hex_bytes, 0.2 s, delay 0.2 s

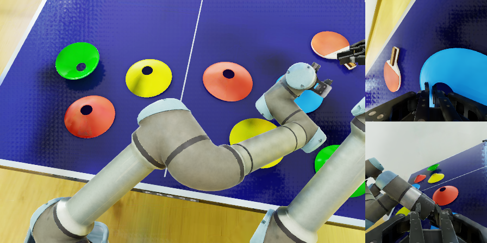R 485 777 632, -94 33 -3, 13 44 89, 31. L 442 955 671, 42 77 48, -50 64 -59, 8. Camera 1023, -2 88 47, 100 3 0

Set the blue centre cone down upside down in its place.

800800800800800800A88801818821800800800BD6
